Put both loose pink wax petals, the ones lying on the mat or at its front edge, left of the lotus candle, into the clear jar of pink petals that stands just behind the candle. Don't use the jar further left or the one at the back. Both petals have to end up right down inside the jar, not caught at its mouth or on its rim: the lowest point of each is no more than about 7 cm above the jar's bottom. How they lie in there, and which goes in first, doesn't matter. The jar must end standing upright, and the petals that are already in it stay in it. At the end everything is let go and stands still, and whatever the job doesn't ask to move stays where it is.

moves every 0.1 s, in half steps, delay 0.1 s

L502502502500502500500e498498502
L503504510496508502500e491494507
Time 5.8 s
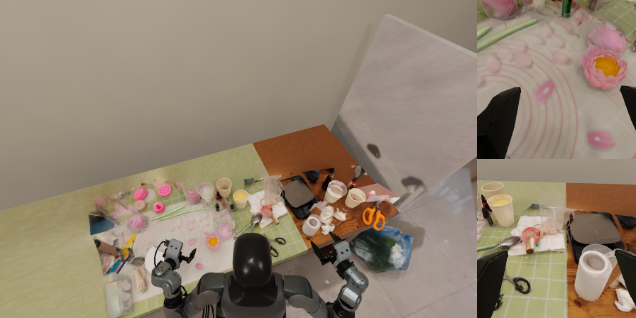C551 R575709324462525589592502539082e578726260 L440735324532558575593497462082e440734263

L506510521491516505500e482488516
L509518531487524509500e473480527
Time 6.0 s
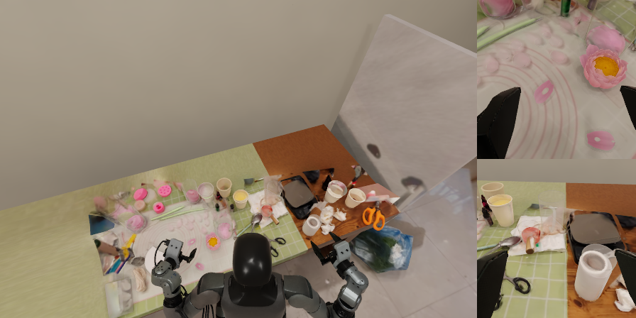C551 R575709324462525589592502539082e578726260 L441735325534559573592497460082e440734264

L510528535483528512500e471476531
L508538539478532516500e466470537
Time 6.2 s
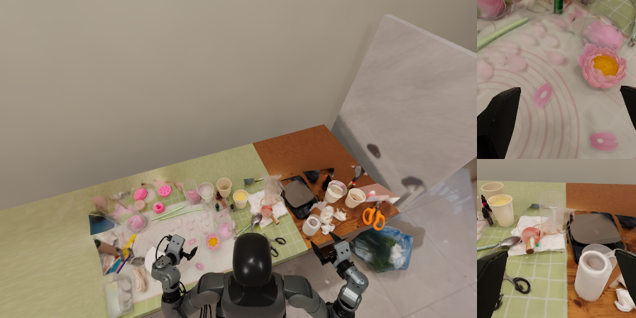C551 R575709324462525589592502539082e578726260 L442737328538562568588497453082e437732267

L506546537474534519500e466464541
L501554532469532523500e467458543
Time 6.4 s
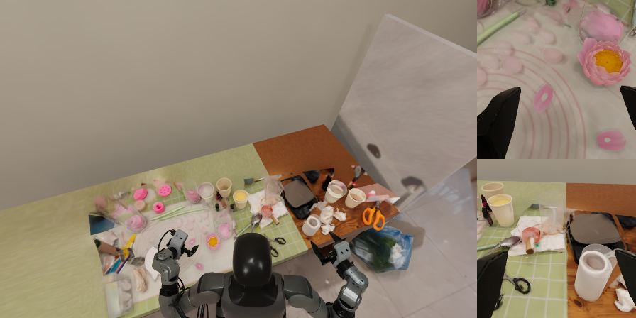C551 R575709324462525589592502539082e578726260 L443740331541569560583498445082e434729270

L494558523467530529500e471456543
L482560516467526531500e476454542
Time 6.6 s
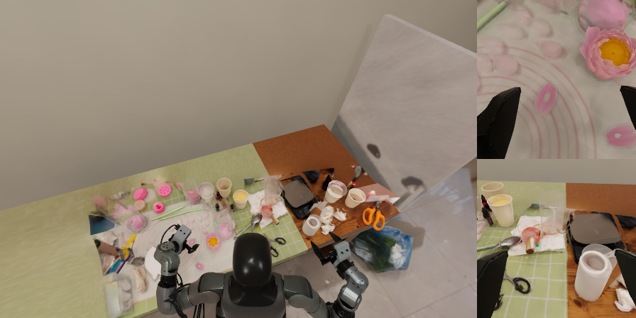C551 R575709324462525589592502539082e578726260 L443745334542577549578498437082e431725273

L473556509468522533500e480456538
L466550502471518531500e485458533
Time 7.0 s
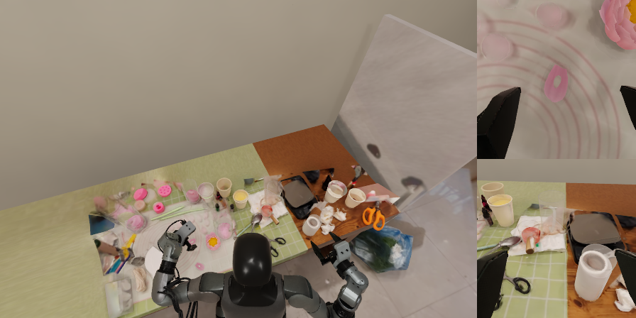C551 R575709324462525589592502539082e578726260 L438754335531591527569497428082e428718280

L474514499490506517500e497480514
L486504503497504510500e497490508
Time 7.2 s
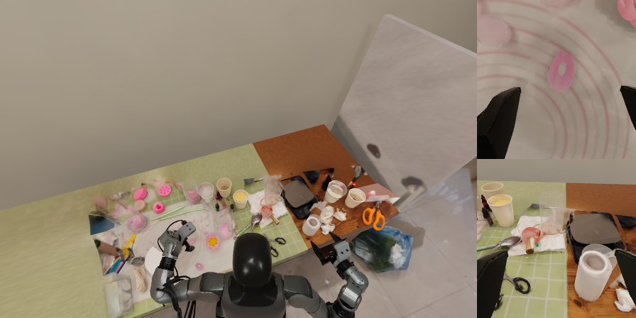C551 R575709324462525589592502539082e578726260 L435758333525595519567497426082e427715281

L493496507
L495492510
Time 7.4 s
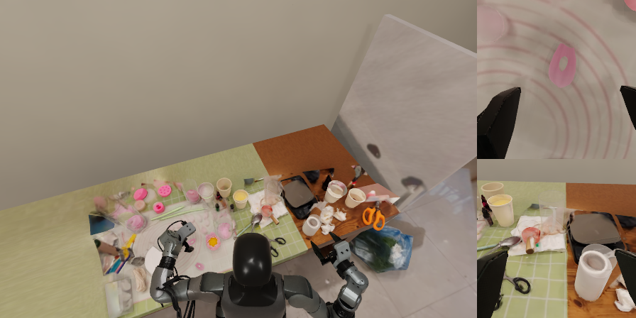C551 R575709324462525589592502539082e578726260 L435758333525595518567497426082e427715282

L495490510
L495490508
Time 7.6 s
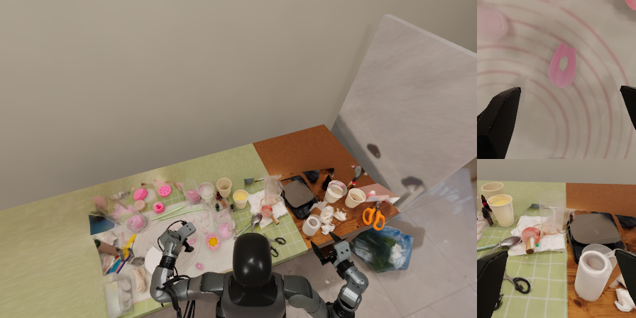C551 R575709324462525589592502539082e578726260 L435758333525595518567497426082e427715282

L495490508
L495490508
L495490510
L495490510
L495490508
L495490508
L495490508
L497490510
L497490510
L499500512504504502494
L503512512504508502494
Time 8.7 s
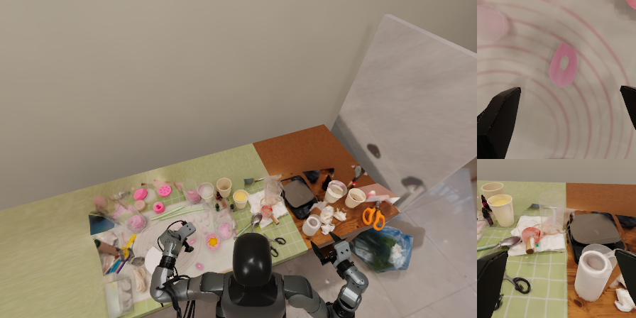C551 R575709324462525589592502539082e578726260 L435759333524595518567497425081e427715282

L505522513504510502487
L505522511504510502487
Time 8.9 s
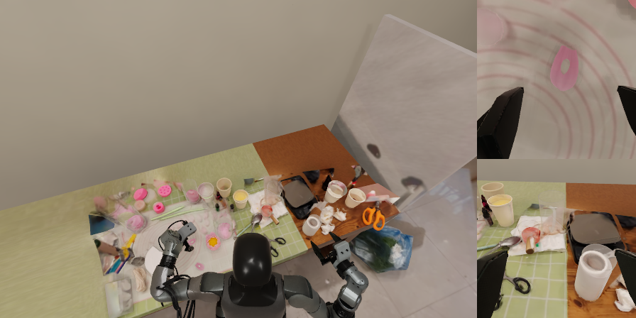C551 R575709324462525589592502539082e578726260 L435760334525595517565497424075e427716282

L505522513504506502487
L505522513504504502487
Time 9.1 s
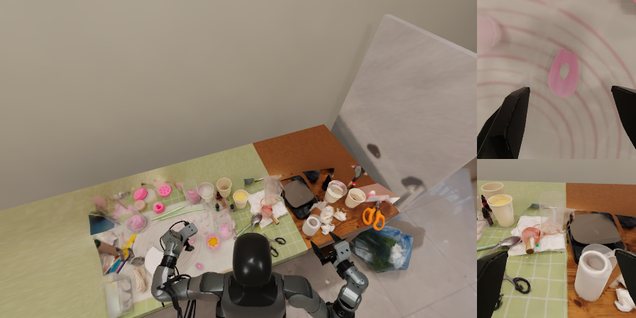C551 R575709324462525589592502539082e578726260 L436763334525595517563497422063e428717283

L503518510504502502487
L501514510504500502488
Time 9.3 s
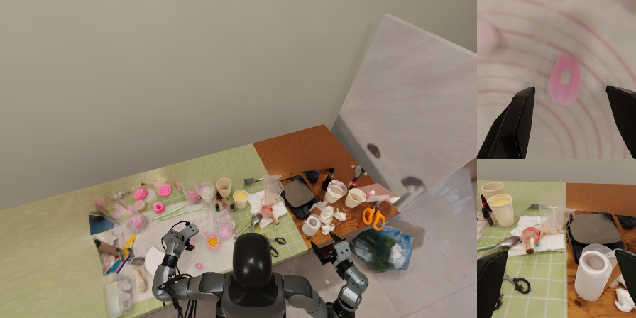C551 R575709324462525589592502539082e578726260 L437765335525595517562497422056e428718283

L501510510504500502493
L501506510e499496506
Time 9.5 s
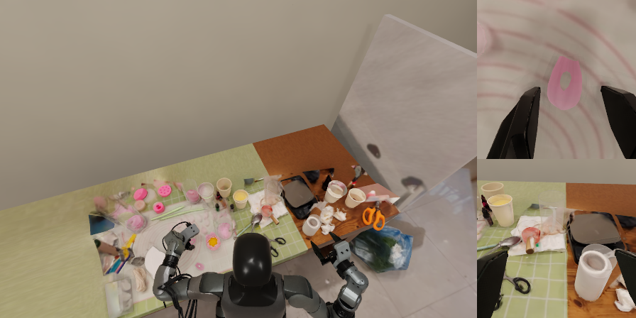C551 R575709324462525589592502539082e578726260 L437767335525595517562498422047e428719283

L499506508e500496504
L500504502500500500494
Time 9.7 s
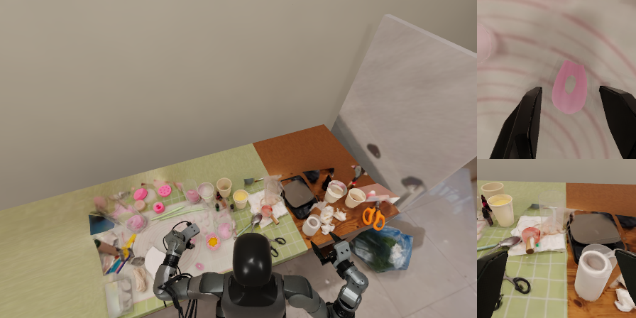C551 R575709324462525589592502539082e578726260 L437767336524595518562500421046e428719284

L500504502500500498494
L500504498500500500487
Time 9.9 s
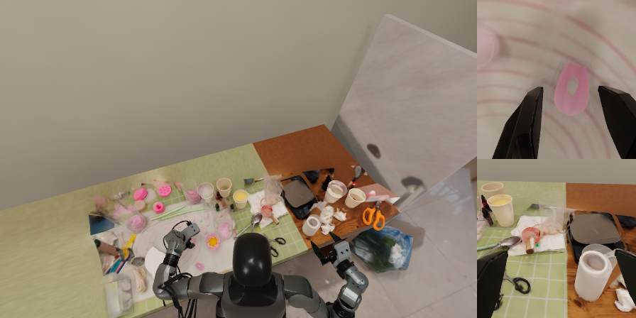C551 R575709324462525589592502539082e578726260 L437767337524595519561500421042e428718284

L498504498500498500487
L498504498500498500487
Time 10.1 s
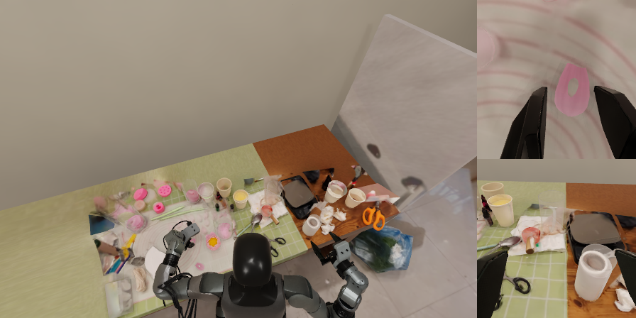C551 R575709324462525589592502539082e578726260 L437767337524595519561500421032e428718284

L498504498500498500487
L498504498498498500487
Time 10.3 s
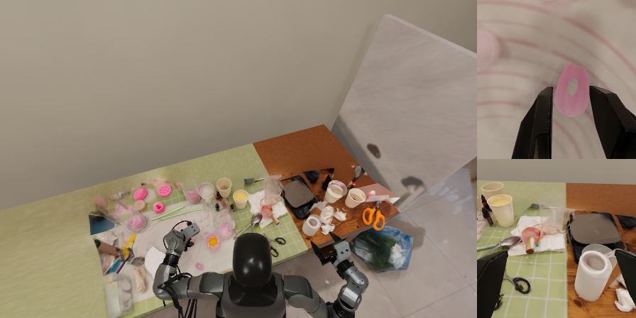C551 R575709324462525589592502539082e578726260 L437767337524595519561500421026e428718284

L498504498498498500487
L498504498498498500494
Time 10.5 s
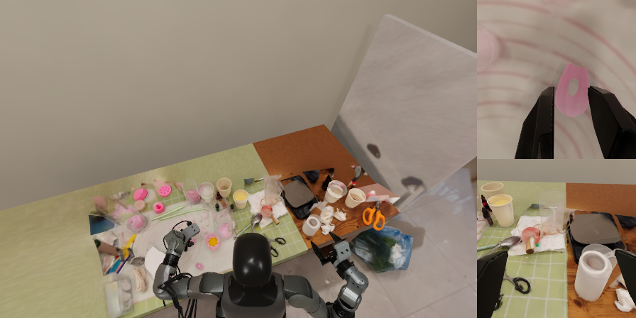C551 R575709324462525589592502539082e578726260 L437767337524595519561500421026e428718284

L498502498500498500494
L500490498500498500494
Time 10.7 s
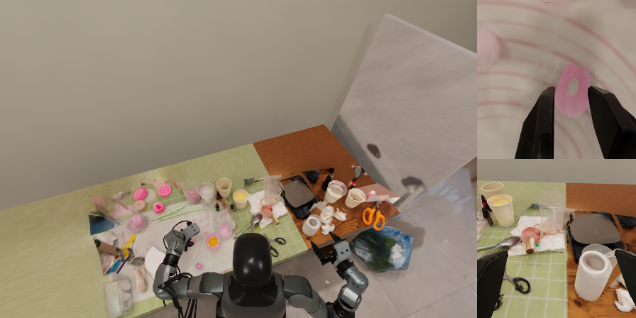C551 R575709324462525589592502539082e578726260 L437767337525595519561500421026e428718284

L504480500500498500504
L504468500
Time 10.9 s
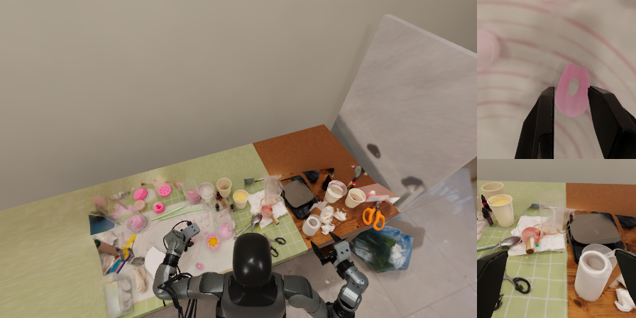C551 R575709324462525589592502539082e578726260 L437767336524595518562499422026e428718284

L503468506
L507464511506502499500
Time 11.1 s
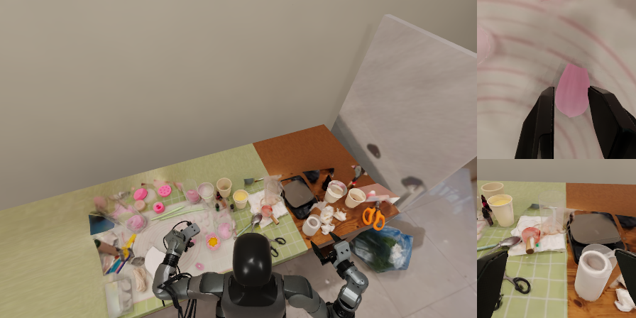C551 R575709324462525589592502539082e578726260 L438765336524595517562498422026e428717284

L511464511506502497500
L515458514508502499500
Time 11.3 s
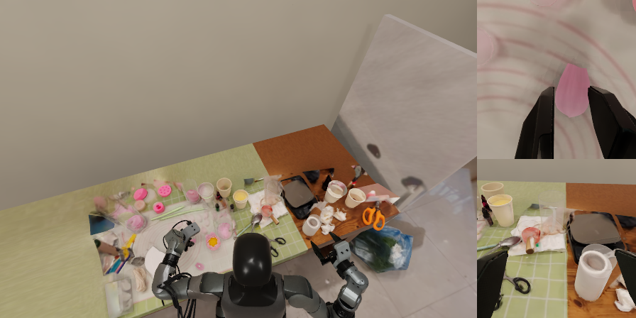C551 R575709324462525589592502539082e578726260 L439763336525595517562498422026e428717284

L515458514508502499500
L516458516508502499500
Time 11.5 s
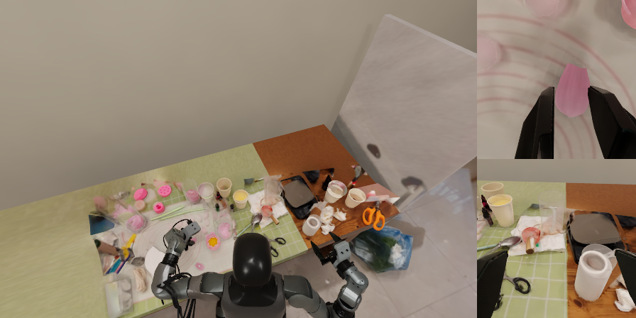C551 R575709324462525589592502539082e578726260 L440761336526595518562498422026e427716284

L514458516508502497500
L515460514508502499500
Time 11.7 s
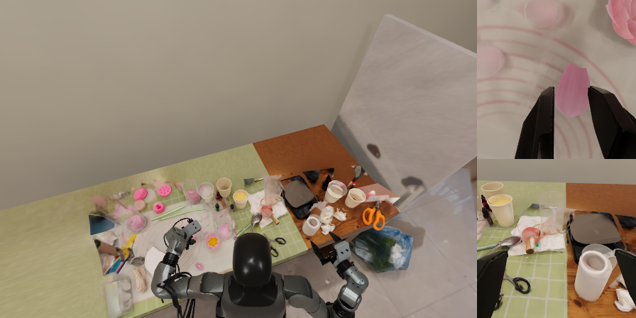C551 R575709324462525589592502539082e578726260 L441758337527594519562498421026e427715285

L517462514508502499500
L519462514508504499500
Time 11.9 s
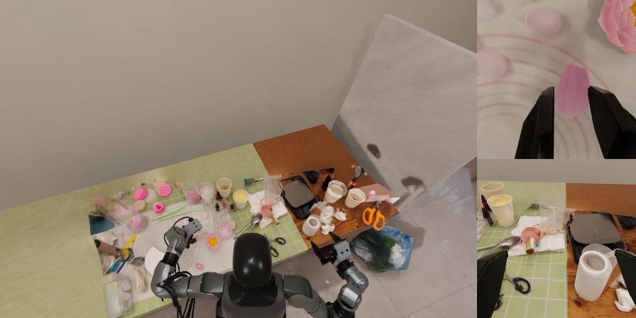C551 R575709324462525589592502539082e578726260 L443756338528594520561499421026e427714285

L521462514508504499500
L521462514508504499500
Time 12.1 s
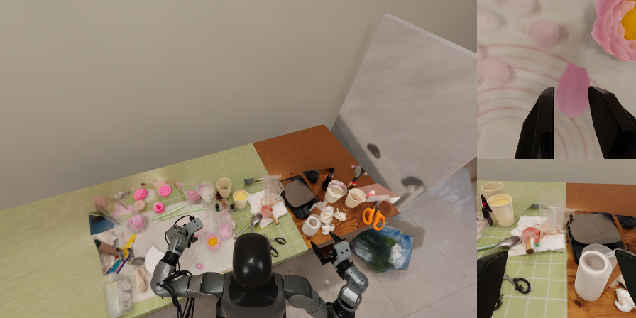C551 R575709324462525589592502539082e578726260 L445753338529593521560499420026e427714286

L521462514508504499500e499476510
L519466512508504499500e499476510
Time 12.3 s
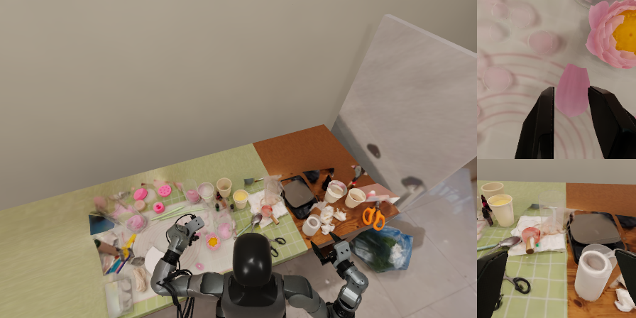C551 R575709324462525589592502539082e578726260 L446751339530593523559500420026e427712287

L519468510506504499500
L523466512508504499500
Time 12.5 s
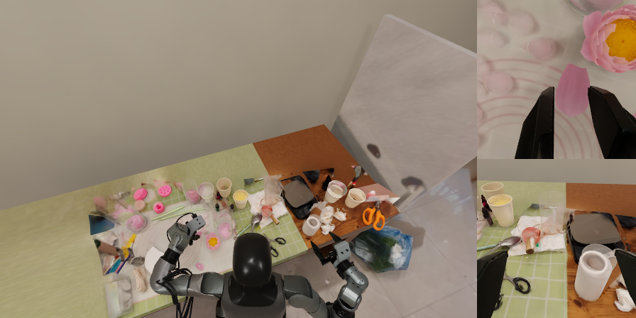C551 R575709324462525589592503539082e578726260 L448749340531592523559501419026e427710288

L521464514508504501500
L521468510506506501500
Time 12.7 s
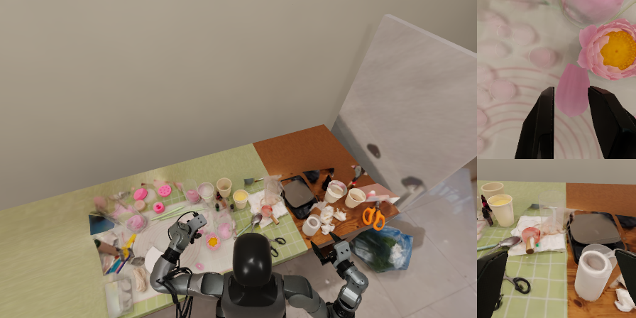C551 R575709324462525589592503539082e578726260 L450746341532592524557502418026e427709289

L519470510506506499500
L519470510506504499500
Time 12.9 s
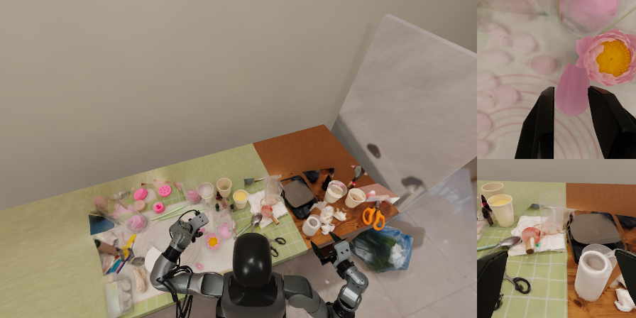C551 R575709324462525589592503539082e578726260 L453743342533591525556503417026e427708291

L519468510508504501500
L519470510506504501500
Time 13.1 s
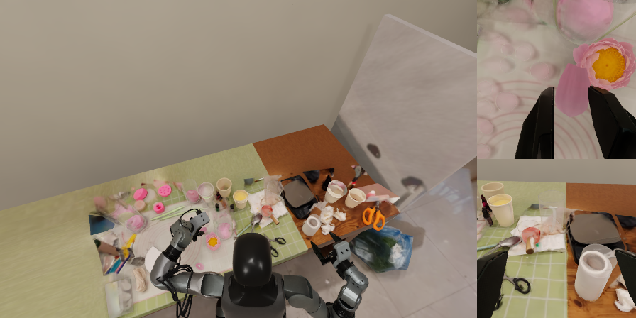C551 R575709324462525589592503539082e578726260 L455741343534590526554504416026e427707292

L517472508506504501500
L517470508506504501500
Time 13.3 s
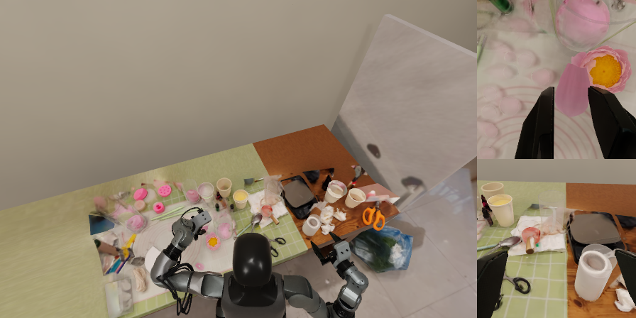C551 R575709324462525589592503539082e578726260 L456739343535590527553505416026e427707293

L517468508506506501500
L517468510506506501500
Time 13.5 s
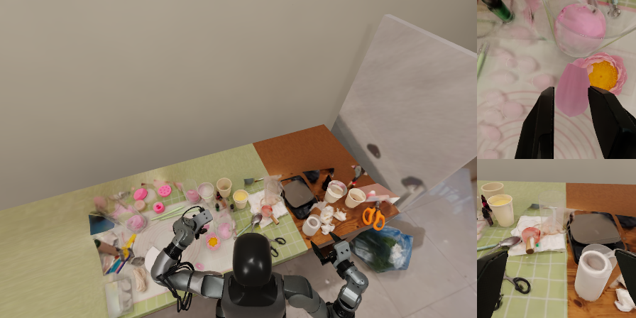C551 R575709324462525589592503539082e578726260 L458736344535589528551507414026e428705295

L517472508506504501500
L517472506506504501500
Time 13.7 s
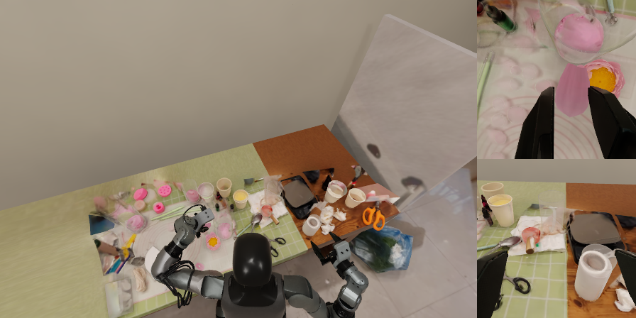C551 R575709324462525589592503539082e578726260 L460734345536589529550508414026e428704296

L515472506504504500500
L515470506504504500500
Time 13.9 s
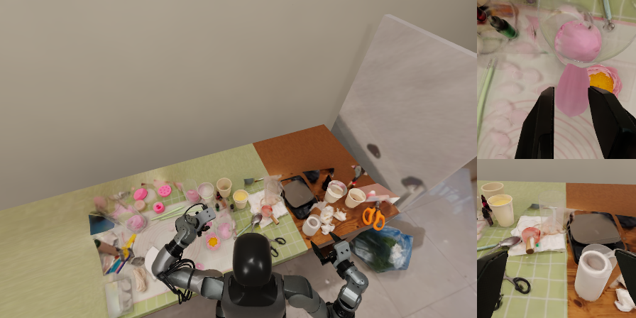C551 R575709324462525589592503539082e578726260 L462731345537588529548509413026e429703297

L515472508504504500500
L513472507506504501500
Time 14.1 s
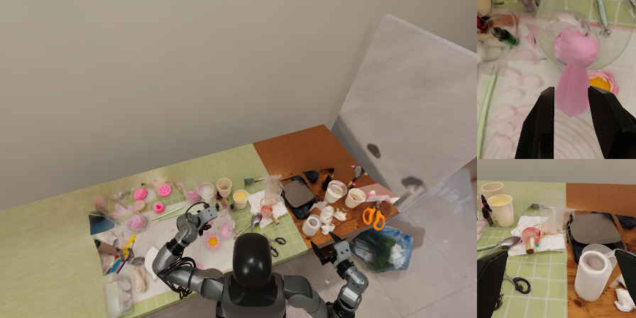C551 R575709324462525589592503539082e578726260 L463730345537588529547510412026e429702299

L511474507504504500500e503478506
L505482507e502482502
